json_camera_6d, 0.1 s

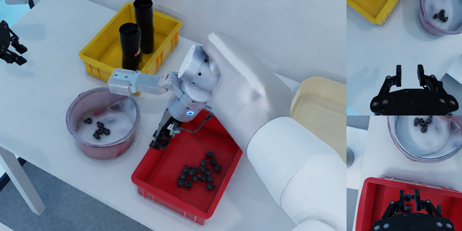R -33 48 880, -36 45 82, 27 -78 56, 18. L -337 -136 925, 46 46 76, 16 80 -58, 27. Camera 853, 0 -59 -81
{"right": {"position": [-0.033, 0.048, 0.880], "rotation": [-0.893, -0.421, -0.159, 0.271, -0.785, 0.557], "gripper": 0.018}, "left": {"position": [-0.337, -0.136, 0.925], "rotation": [0.871, -0.393, -0.296, 0.164, 0.799, -0.579], "gripper": 0.027}}

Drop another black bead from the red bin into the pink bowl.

{"right": {"position": [-0.085, 0.014, 0.897], "rotation": [-0.848, -0.515, -0.123, 0.380, -0.753, 0.538], "gripper": 0.000}, "left": {"position": [-0.337, -0.136, 0.925], "rotation": [0.870, -0.393, -0.296, 0.164, 0.799, -0.578], "gripper": 0.028}}
